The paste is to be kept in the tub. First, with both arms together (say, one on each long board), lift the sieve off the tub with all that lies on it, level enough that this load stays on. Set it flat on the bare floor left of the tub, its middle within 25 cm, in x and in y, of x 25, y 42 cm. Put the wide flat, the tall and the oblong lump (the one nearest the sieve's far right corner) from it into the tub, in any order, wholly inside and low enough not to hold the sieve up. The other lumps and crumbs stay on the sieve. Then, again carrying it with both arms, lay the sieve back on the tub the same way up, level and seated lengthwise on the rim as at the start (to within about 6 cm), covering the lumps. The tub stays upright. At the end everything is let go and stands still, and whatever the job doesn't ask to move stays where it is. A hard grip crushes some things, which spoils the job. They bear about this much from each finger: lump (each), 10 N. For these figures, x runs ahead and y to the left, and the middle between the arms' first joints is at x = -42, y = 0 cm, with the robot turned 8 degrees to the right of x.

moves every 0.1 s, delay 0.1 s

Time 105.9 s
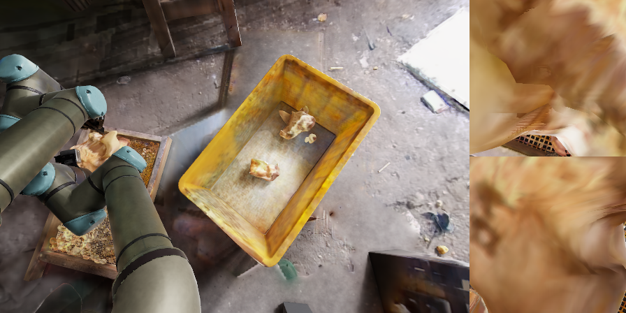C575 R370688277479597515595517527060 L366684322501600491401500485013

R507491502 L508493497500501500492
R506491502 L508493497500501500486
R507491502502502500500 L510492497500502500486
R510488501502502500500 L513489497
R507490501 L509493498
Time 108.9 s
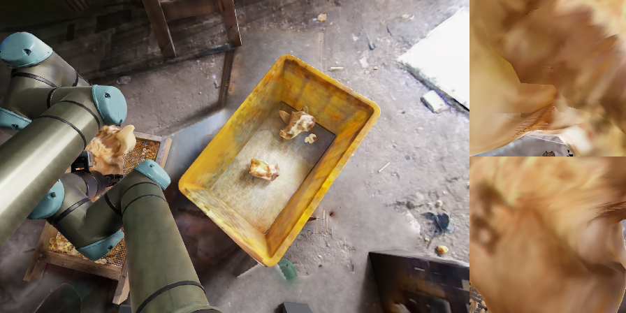C575 R391672276480594528597516515060 L394665321500600498400500499005

R509492501 L510493497500501500496
R512490501502502501500 L514491497500502500514
R512490501502502501500 L514491497501502500500
R511490500502502501500 L514492496
R509492501 L510494497501501500492
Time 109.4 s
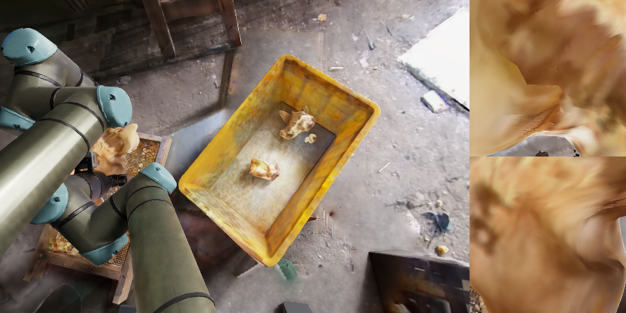C575 R395670276480593530598517513060 L399661320500600499400500501016

R510492502502502500500 L510494497500502500486
R511492501 L511494497500502501486
R513490501502502500500 L515493496
R513491500 L515493496501501500500
R513491501502502500500 L515493496
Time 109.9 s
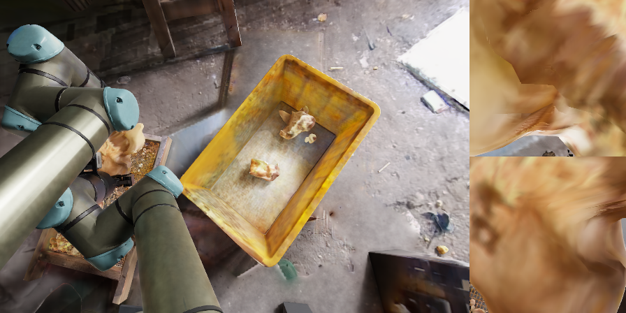C575 R401667276481593532598516511060 L405658320499600500400499503005

R513491501 L515493496501502500500
R513491501502502501500 L515493497
R513491500502502501500 L514493496500502500496
R508493501 L509496497500501500514
R509493501 L510496497
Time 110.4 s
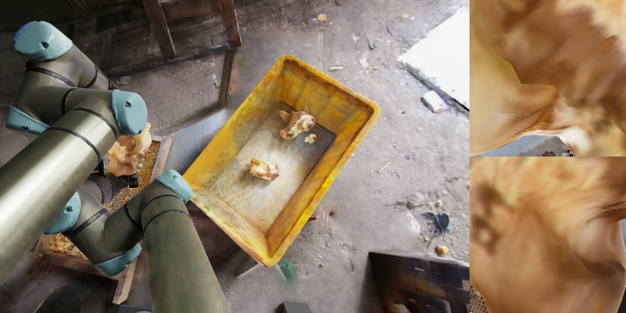C575 R406665276481592534598517509060 L412655320499600501400499506001

R511494501501501500500 L512496497500501500500
R515493500502502500500 L515495496500501500492
R514493500 L514495496500502500486
R514493500 L515495496500501500486
R514492501501501501500 L515495496501501500500
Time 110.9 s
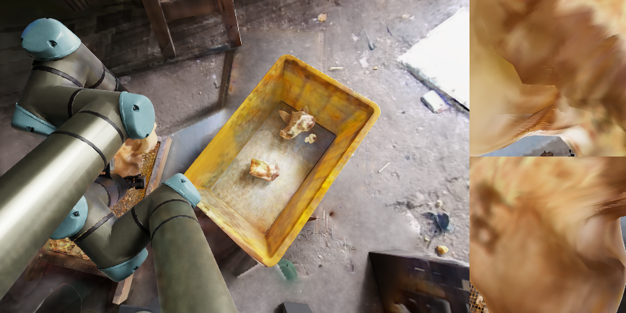C575 R412663276482592536598516507060 L418653319499600502400499508005

R514493500502502501500 L516495496
R513493500 L515495496501502501500
R514494500 L515496497
R514494501501501500500 L515497497
R515494500 L515497497
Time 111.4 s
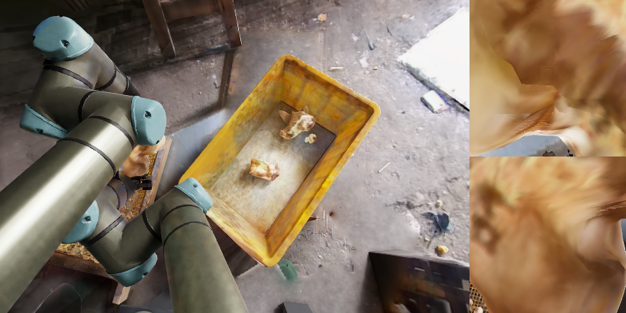C575 R417662275482591537598517506060 L425652319498600503400498509005

R515494500501502500500 L515497496500501500496
R515495500 L515497496500501500514
R515495500502502501500 L516497496
R515495501 L516497497500501500500
R514495500 L514497496500501500492
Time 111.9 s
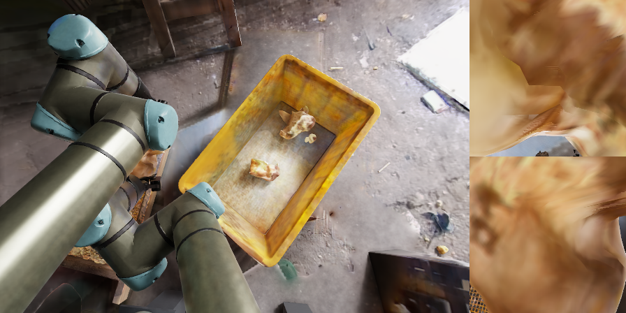C575 R425661275482591539598517504060 L433651318499600504401498511019

R514495501 L513498496500501500486
R515496500 L514499496499501500486
R515496500501501500500 L516500496
R515496500 L516500497
R515496500 L516500497
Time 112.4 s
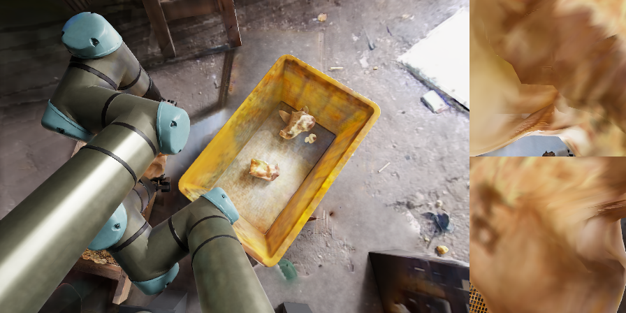C575 R431660275483591539598517503060 L440650318499600504401498512005

R516496500 L516500497500501500500
R516496500501501501500 L516500497
R515496500 L516500497
R515497500 L515499497
R515497500 L515500497
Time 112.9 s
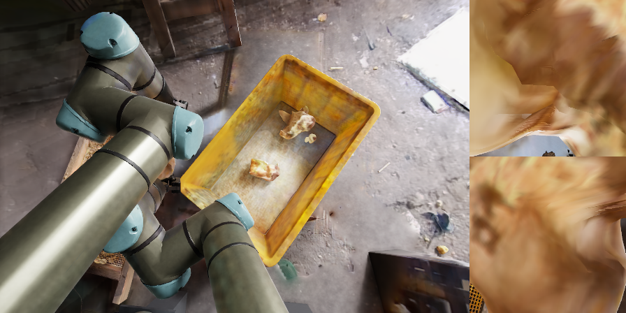C575 R437660274483590539598518502060 L446650317499600504401498513005

R516497500501501500500 L516500497500501501496
R516497500 L516501497500501501514
R516497500 L516500497
R515497500500501500500 L516500497
R516497500 L516501497499501500492
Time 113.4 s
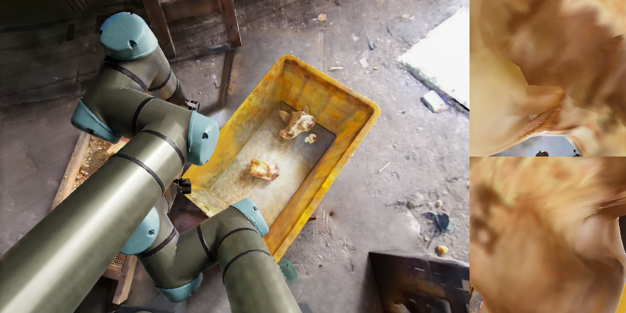C575 R445660274483590540598517501060 L455649317498600505401498514019

R516497500 L515501496499501500486
R516497499 L515501496499501500486
R515496500501501501500 L516501497
R515496500 L516501497
R515497500 L516501497
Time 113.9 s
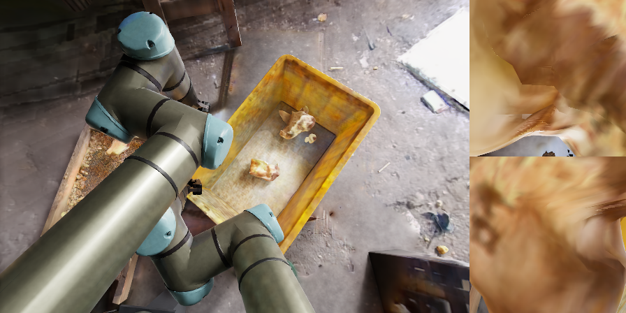C575 R452660274484590539598518500060 L461649317498600504401498515005

R515497499 L516500497
R516497500 L516500497499501501496
R516497500501501500500 L516501497500501501514
R515497500 L516501497
R514497500 L516501497
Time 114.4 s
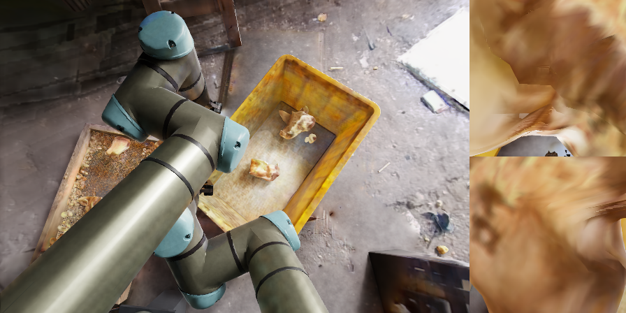C575 R459660273484590540598518499060 L469649316498600504401497516007

R515497500 L515501497499501500492
R516497500501501500500 L515501497499501500486
R516497500 L515501497499501500486
R515497499 L517501496
R515497499501501501500 L517501497
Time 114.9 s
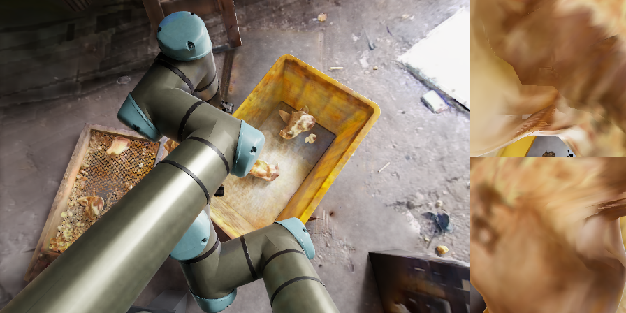C575 R465660273484590540598518498060 L476649316498600504401497517005

R515497499 L517501497
R515498500 L516500497500501500500
R515498500 L515500497
R515498500 L516500497
R515497500500501500500 L516501497
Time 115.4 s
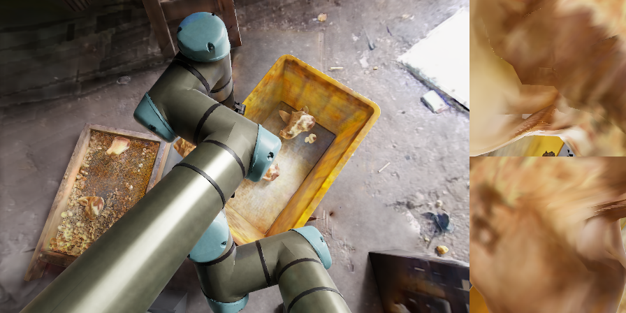C575 R473660273484590540598518498060 L484649315498600505402497518005

R515497499 L516501497499501501496
R516497499 L516501497499501501514
R516498499 L516501497
R515498499501501500500 L516500497
R515498500 L514500497500501500492
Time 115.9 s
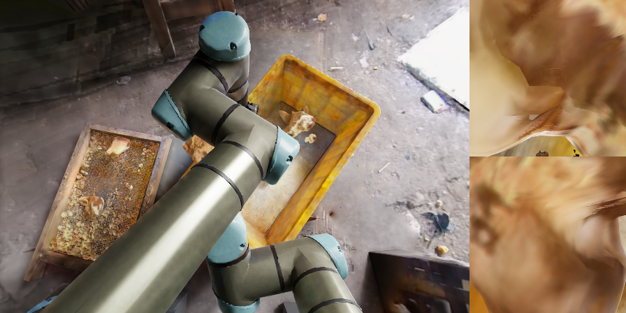C575 R479660272484590540598518497060 L491649315497600504402497518016

R515497500 L515501497499501500486
R516498500 L515502497499501500486
R515498500 L516502497
R515499500501501501500 L516501497
R515498500 L517501497
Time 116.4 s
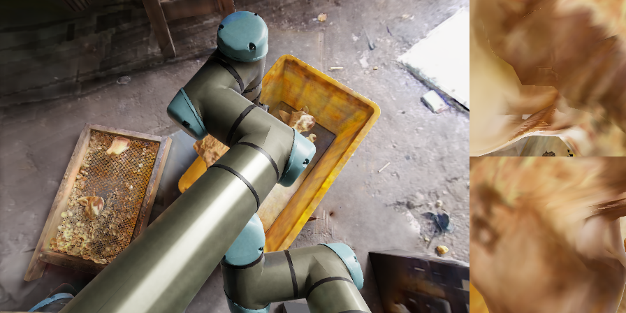C575 R486660272485590540598518496060 L498649315498600504402497519005

R515498499 L517501497500501500500
R516498499 L516502497
R515499499 L515502497
R515501499500501500500 L515504497499501501496
R514502499 L515505497499501501514
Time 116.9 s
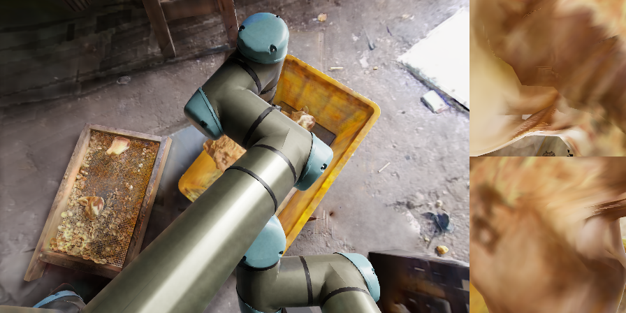C575 R494660271485590541598519495060 L506650314498600504402497520005

R514503499 L515507497
R513503500 L515507497
R514504500500501500500 L514507497499501501492
R514504500 L514507497499501501486
R511503500 L510505498499501501486
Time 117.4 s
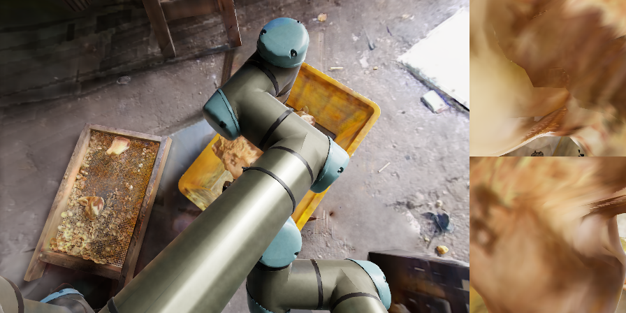C575 R500663271485590540598519493060 L513653314497600504402496522006

R508504500 L509508498
R508506500500500501500 L509510498
R509510499 L510514497498500500500
R509510500499501501500 L510513497
R509510500 L510513497498501501496
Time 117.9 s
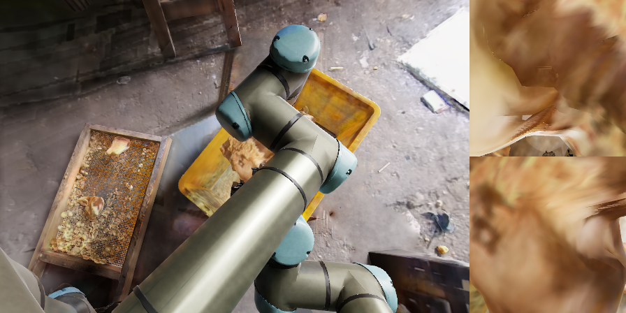C575 R504666271485591539598520493060 L517657313497600502403496522005

R507507500 L508510498499501501514
R505508500 L505512498
R503510500499500501500 L504513498
R504513500 L504516498498500501492
R504513500 L503517498498500501486
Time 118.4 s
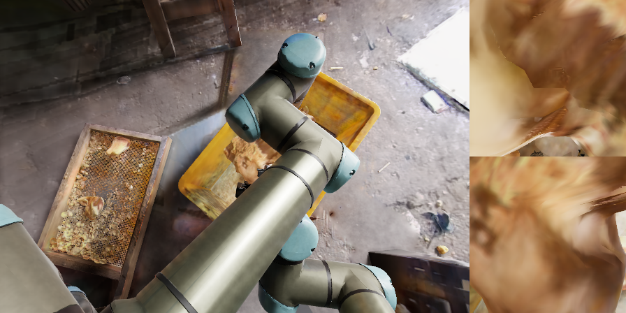C575 R507671270484591538597521492060 L520662313496600502403495523019

R503512501500500500500 L503518498497500501486
R503512500499500501500 L504517498
R503513500 L504517497
R503512500 L504515498
R502513500499500500500 L502516498498500501500
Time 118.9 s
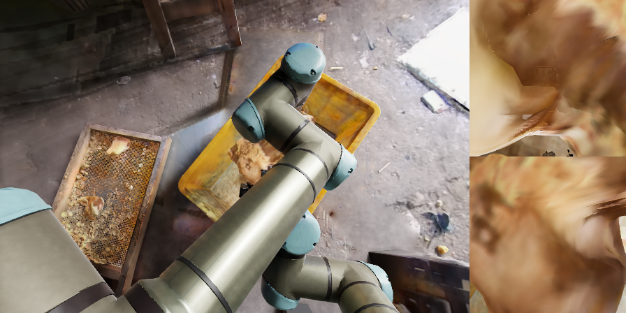C575 R508677270483592537597521491060 L522669313495600499403495523005

R500512500 L500517498
R500513501499500501500 L500517498
R500513501 L499517498499500500496
R500514501499500501500 L499518498498500501514
R500513501 L499518498
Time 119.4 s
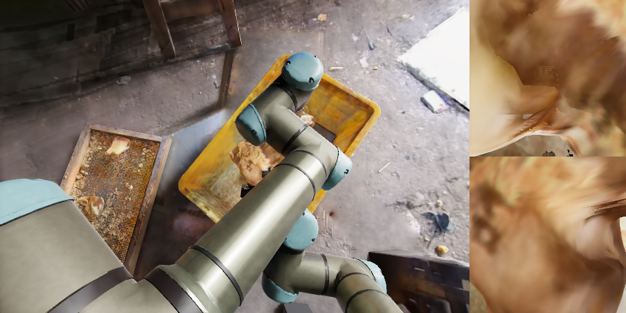C575 R509684270482592535597522491060 L522677313494600498403495523001

R500513501499500501500 L499518498498501501500
R500512502 L499517498498501501492
R500512501499500501500 L498518498498500501486
R500511502 L499516498498500501486
R500510502 L499515499
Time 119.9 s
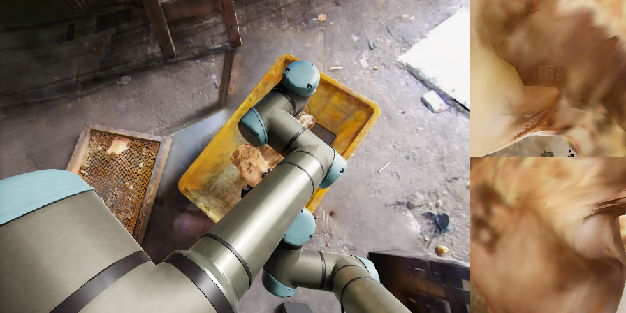C575 R509690270481593533597523490060 L522684313493600496403494524005

R500510502499500500500 L499514498
R500508502 L499512499498500500500
R500508501 L499511498
R500507501 L499511498
R500506502 L499509498
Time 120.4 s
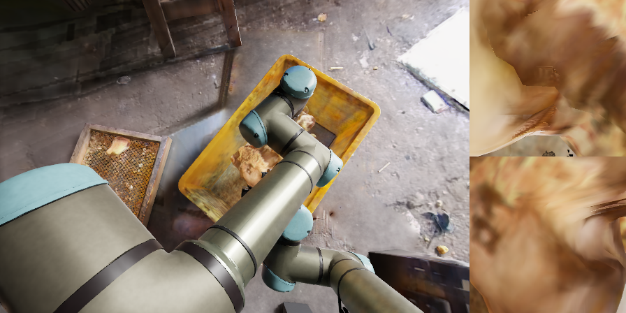C575 R509694270481593531597523490060 L523689313493600494403494524005

R500506501 L499509498499500501496
R500505502500500501500 L499508498499500501514
R500504502 L499508498
R500503502 L499506498
R500503502 L499506498499500501492
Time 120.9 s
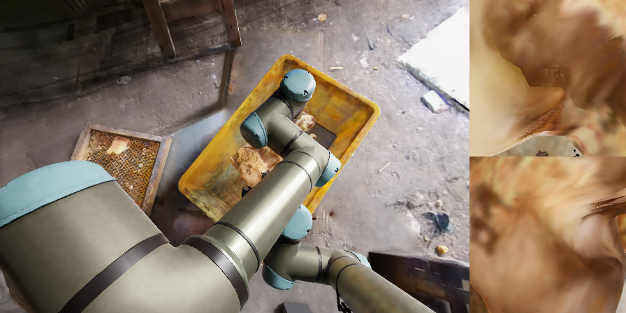C575 R508697270480593531597524490060 L523692313492599493403494524016

R500502502 L498506498499500501486
R500502502500500500500 L499506498499500501486
R500501502 L499504498
L499504498
R500501501 L500503498
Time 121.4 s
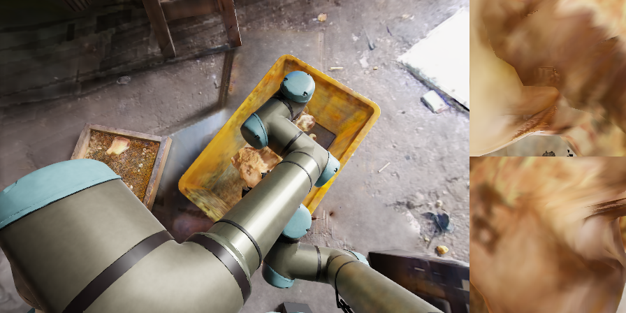C575 R508699270480593530597524490060 L522694313491599493403493524005

R500501502 L499504498
R500502502 L499504498
R500501502 L499504498
R500501501 L499504498
R500501501 L499504498
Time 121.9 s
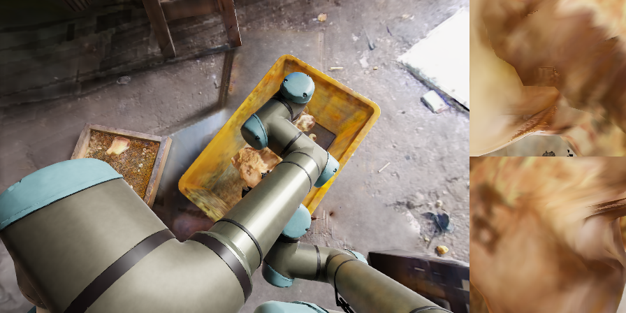C575 R508700270480593530597524490060 L522695313491599493403493524005

R500501502 L499504498498500500496
R500501502500500500500 L499504498498500500514
R500501502 L499504498
R500501502 L499503497
R500501502 L499503497499500501492
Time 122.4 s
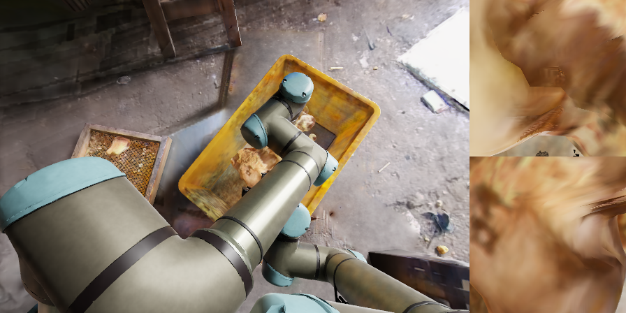C575 R508701270480593530597524489060 L522697313492599492403494524019

R500500502 L499503497499500501486
R500499502 L499502498499500501486
R500498502 L499501498
R500498502 L499501498
R500498502 L499501498
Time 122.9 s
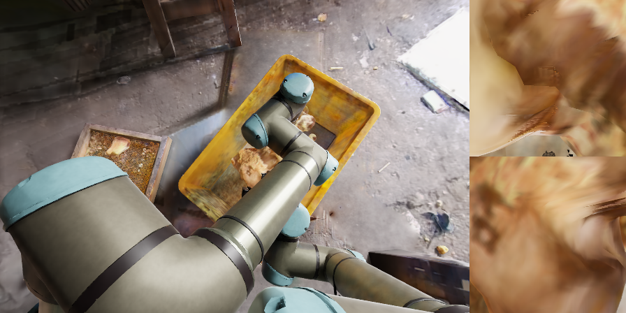C575 R508701270480593530597524489060 L522697313491599491403493524005

R500498502 L499501498
R500498502 L499501498
R500498502 L499501498
R500498502 L499501498
R500498502 L499501498
R500498502 L499501498
R500498502 L499501498
R499497498 L500499502
R499495494 L501498505
R499484493 L501487507
R499475494 L501477506
R498460497500498500500 L501459507
R498453496500496499500 L502447509
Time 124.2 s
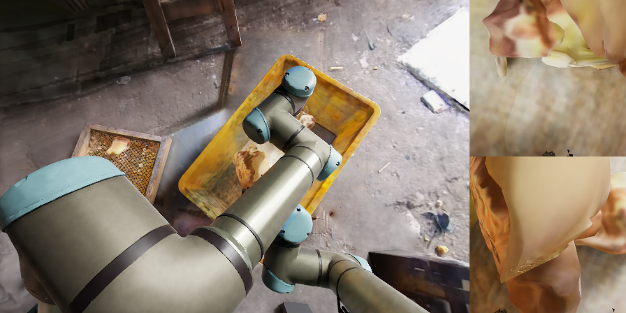C575 R508694268480593530597524490060 L523691315490599491403493524005

R497441497501490498500 L500433514
R495436497502486498500 L498427517501500499496
R486434495502479497500 L483426519502500499540
R477438491503476496500 L469430517502499498540
R464453487503472495500 L446447512502499499540
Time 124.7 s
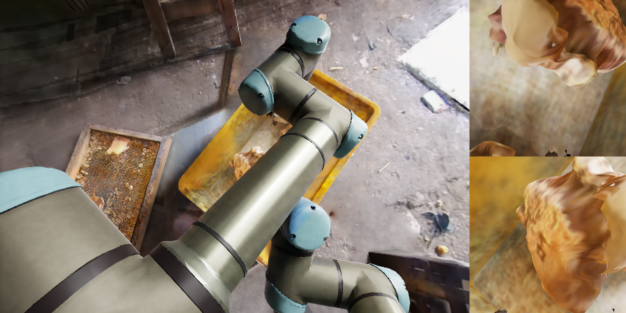C575 R504666265477594526597520514060 L517660322491599492403493523013

R457466485503472495500 L435461508502499499540
R452483484503472496500 L424481502501500499531
R451490484503474496500 L422490500501500499519
R451497484503475496500 L421497498501500499507
R450497484502475495500 L421498498
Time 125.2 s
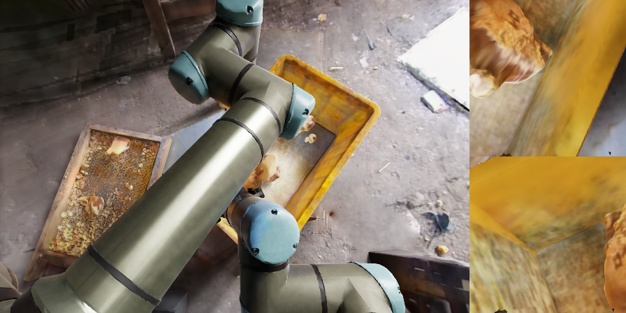C575 R483657258473594521583512554060 L485651322493600494403494523056

R451498483502474495500 L421498498501500499500
R450498483502474496500 L420498498501499499500
R451499483503475496500 L420498498
R451499484503475496500 L420498498502499499500
R451498483503475496500 L421499497
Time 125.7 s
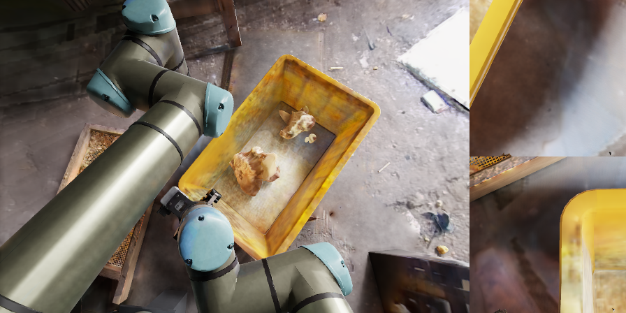C575 R461656250473595514555503583060 L449651320494600495402495521057

R451498483502475496500 L421499497
R451498483502475495500 L421499498501500499500
R451499484502475495500 L420498498
R451499483503474496500 L420498497
R451499483502474496500 L421499497501500499500
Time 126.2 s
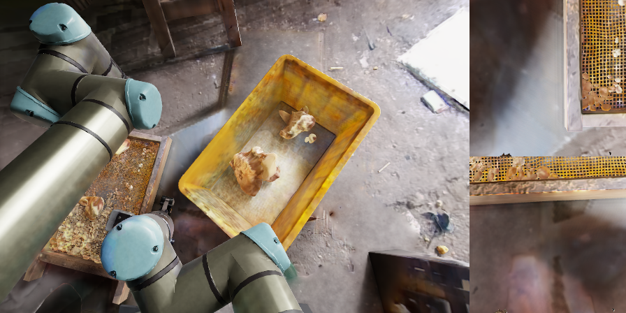C575 R439655242475597507518497598060 L412650318495600496402496521057

R451498483502474496500 L421499497
R451498483502475495500 L421499498502499499500
R452498483503475496500 L421499498
R452499483503475496500 L421500498
R452501484503475496500 L421502498501500499500
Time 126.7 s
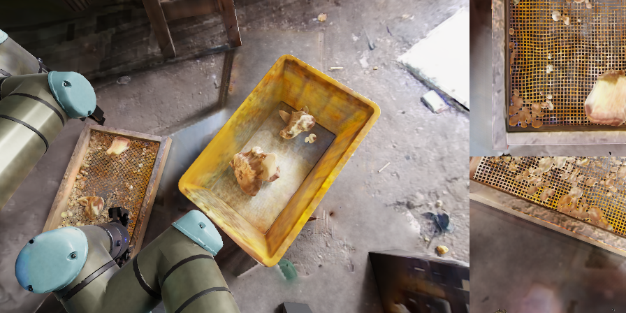C575 R417655234479598502478493597060 L376650316496600498402496520057

R452504483503474495500 L422505497
R455512485503474495500 L423514496502500499500
R458520486502473495500 L426522495
R466531490502475495500 L434533494
R471537492502476496500 L441538494501499499500
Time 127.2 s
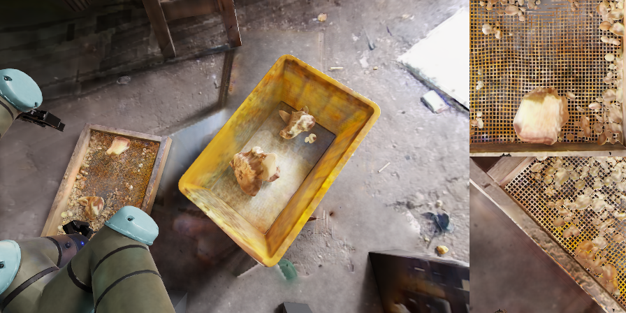C575 R399660228485599500444492582060 L345656314497600500402497520057

R479546495502478496500 L451546494
R482550496502479497500 L455550493
R488555498502481497500 L464556493
R490557499502482497500 L467559493
R493560501502482497500 L471561493
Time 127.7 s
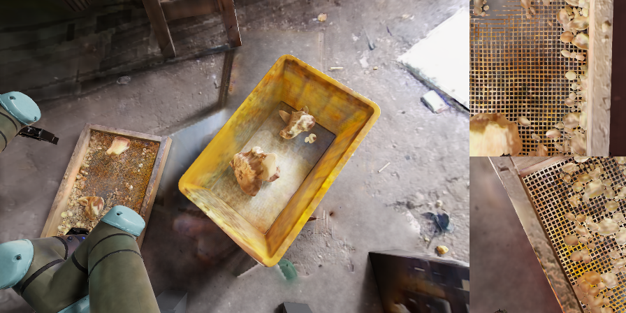C575 R390682226491600499419493558060 L324679310498600501402498519057

R493561501502482497500 L470562492
R494561501502483497500 L471561492
R493560501502483497500 L471561492
R494557500501484497500 L473558493
R494554500501484497500 L474555493
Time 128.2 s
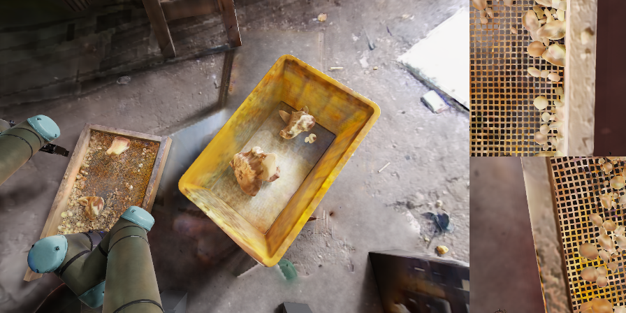C575 R387709227496600501406496534060 L311707306498600501402498519057

R495542500501488498500 L480542495
R496531500501491498500 L485532496
R498515500501496499500 L493515498
R499506499 L496506499
hold
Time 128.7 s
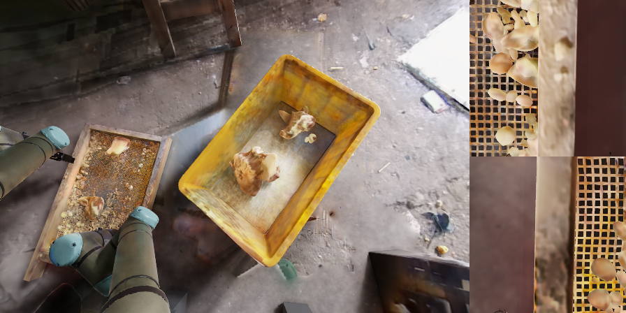C575 R385725228498600502402498519060 L304723304498600501402498519057

R500500498
hold
hold
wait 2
R500509499 L500508501501500499500
R500518499 L500517501
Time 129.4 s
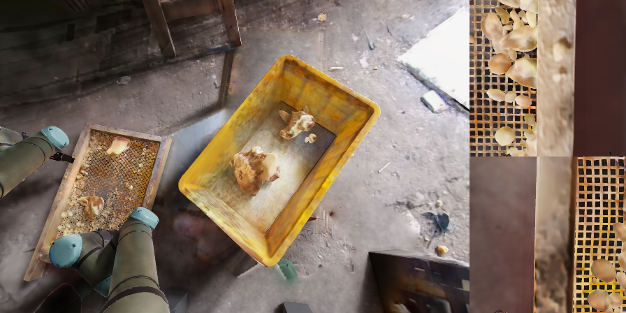C575 R385725227498600502402498519060 L304723304498600501402498519057

R500528499499499500500 L500527502
R500531500 L500530502501499500500
R500528499 L500527502
R500524500 L500523501
R499516500 L500516500
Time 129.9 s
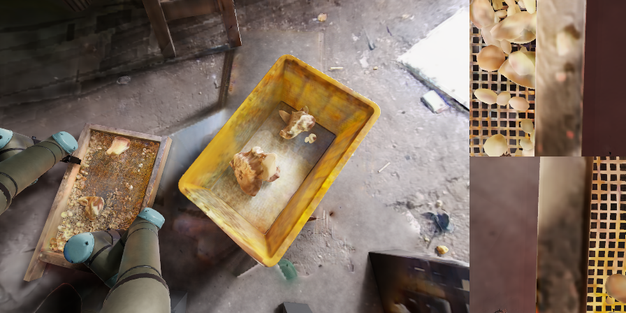C575 R386736227499600501402498519060 L304733305499600503402498518057

R499513501 L500513500
R499506500500500500484 L500507500500500500488
R500503500500500500484 L500504500500500500488
R500501500500500500485 L500502500500500500488
hold
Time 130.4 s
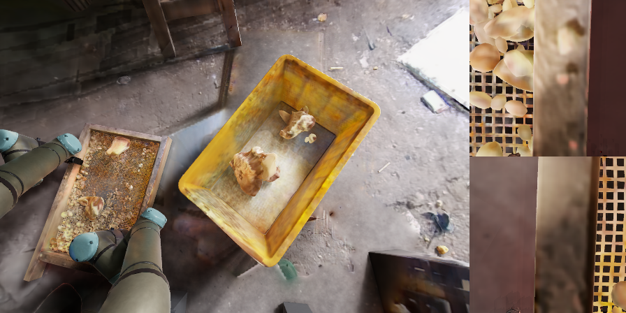C575 R386740226499600501402498519045 L303737305499600503402498518045

hold
hold
hold
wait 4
R500500501500500501460 L500500500500500500460
R500500501500500501460 L500500500500500500460
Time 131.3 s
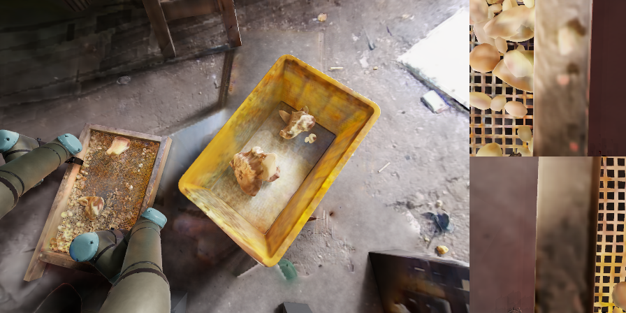C575 R386740227498600501402498519044 L303737305499600503402498518045

R500500500500500500460 L500500500500500500460
R500500499500500499471 L500500500500500500471
R500500499500500500471 L499499500500500500473
R500500499500500500471 L499499500500500500473
L499499500500500500473
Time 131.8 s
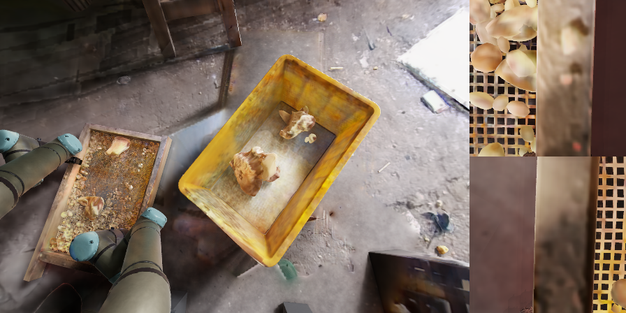C575 R385740227498600502402498519029 L304737305499600503402499518028

hold
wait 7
R500493499 L500493500
R500486499 L500486500
R500472500 L500471501
R499462502 L500460503
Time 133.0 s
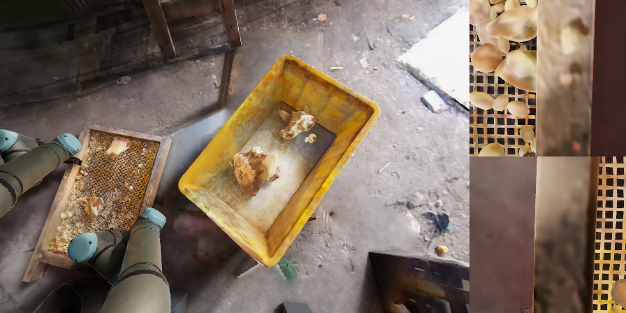C575 R386738226499600501402499519029 L304735304499600502402499518028

R500450505500501501490 L503448508500501500490
R501443507500502500490 L507441513501502500490
R503437512501504500490 L513436523501504500490
R504437515501505500490 L517435528501505500490
R505438519501505500490 L521437532500506500490
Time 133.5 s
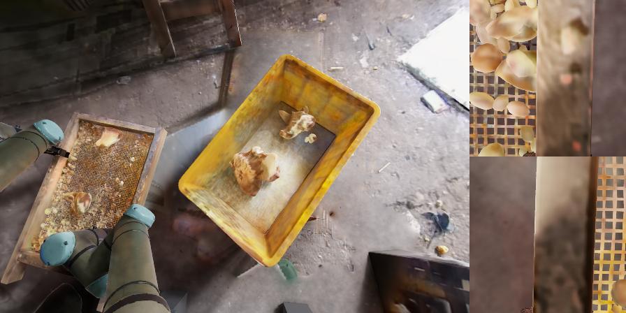C575 R387713230499600501403499522029 L308710311500600502402499522028

R505438520500505500490 L521436534501506500490
R508438520501505500490 L525437534501505500490
R511439520501506501490 L528438533501505500490
R519442519501505501490 L535441531501505500490
R525445518500505500490 L540444530501505500490
